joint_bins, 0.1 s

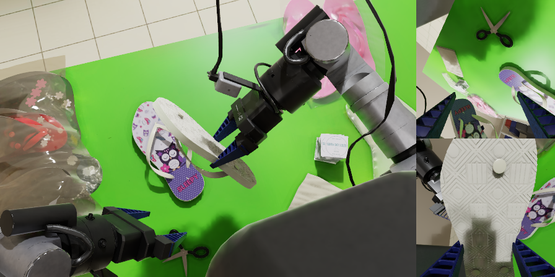R joints -34 -26 11 -75 -91 95 -127, 321 -36 196, -22 87 -44, 71 -17 -68, 69. L joints -8 55 -26 -123 76 64 -84, 231 98 145, -4 -60 -80, 67 58 -46, 99. Camera 143 38 926, 27 -10 -96, -34 -94 0

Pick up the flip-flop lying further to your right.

130 130 127 127 125 129 129 71 130 130 134 135 138 127 136 255
